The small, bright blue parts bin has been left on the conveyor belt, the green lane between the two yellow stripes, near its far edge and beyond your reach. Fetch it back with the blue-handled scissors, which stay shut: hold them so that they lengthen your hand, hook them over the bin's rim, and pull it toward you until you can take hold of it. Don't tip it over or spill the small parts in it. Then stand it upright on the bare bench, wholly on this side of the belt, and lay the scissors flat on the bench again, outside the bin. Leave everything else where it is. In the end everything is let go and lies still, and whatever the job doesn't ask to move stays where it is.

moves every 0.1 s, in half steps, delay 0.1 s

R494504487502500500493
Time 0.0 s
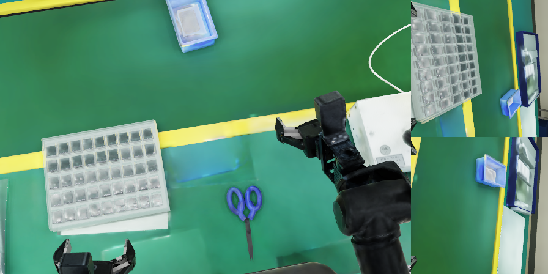C573 R550742342474557578594498533107e585708219 L448740275498556583600502501107e455682149

R491508474502500500493
R479520439504502503477
R470524417507502504481e534478419
R459540386507502505464e546466401
R460546372508500502474
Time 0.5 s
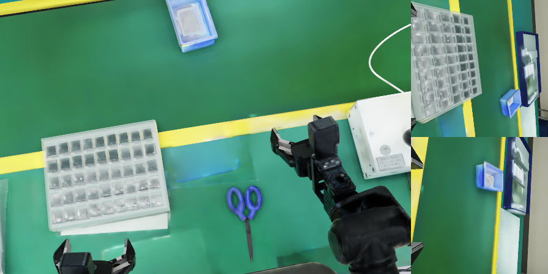C573 R545744329475550583595498530076e588704206 L448740275498556583600502501107e455682149

R454550362506500503468
R454550362505500505480e530452420
R455550365505500505481e534456439
R455552365506498503490
R455548365507500505493
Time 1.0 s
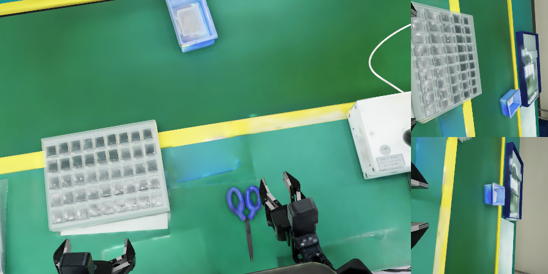C573 R535752302475541588596498529040e594695188 L448740275498556583600502501107e455682149

R455548365505502505500e504478470
R459544378502502502500e509488487
R460536394504498503500
R472524427
R481520449
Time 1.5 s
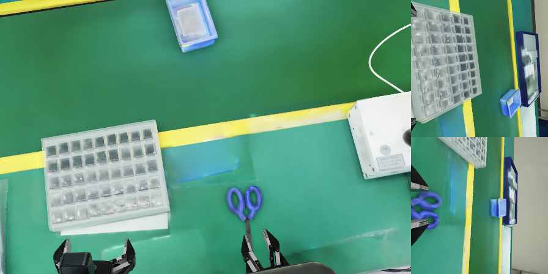C573 R526760274475534591596500527036e593691182 L448740275498556583600502501107e455682149

R492506478e512504511
R496504489e516506513
hold
hold
hold
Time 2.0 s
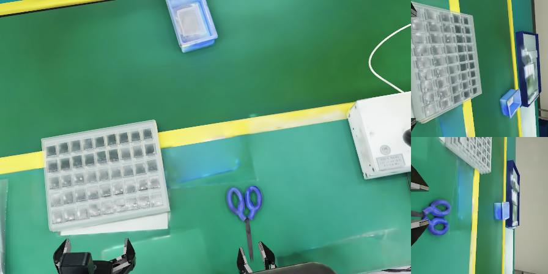C573 R524762269475534590596500527036e593691183 L448740275498556583600502501107e455682149

hold
R502510502498502500500
R501516504498506500500
R504532509494514499500
R506546513492518498500e478526528
R505548515492518498500e482530537
R497542516494514499500
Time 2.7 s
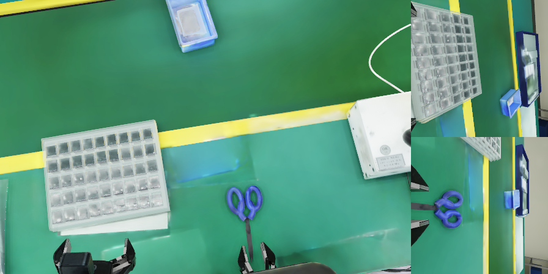C573 R526770270485540591599500516036e590694186 L448740275498556583600502501107e455682149

R498530512496510499500
R497522506498506500500e495516527
R501514504e508514530
R495506505500500500500
R498502502500500500464
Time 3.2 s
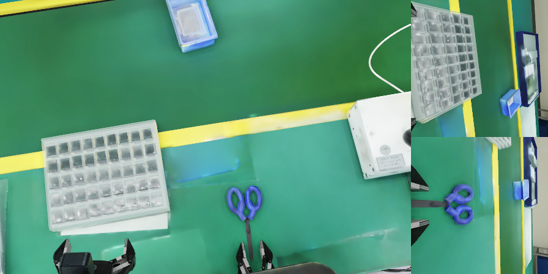C573 R526776272491542590600500510036e588699192 L448740275498556583600502501107e455682149

R498502500500500500464
R500502498500500500476
R500502498500500500490
R500502498500500500490
R500502498500500500490
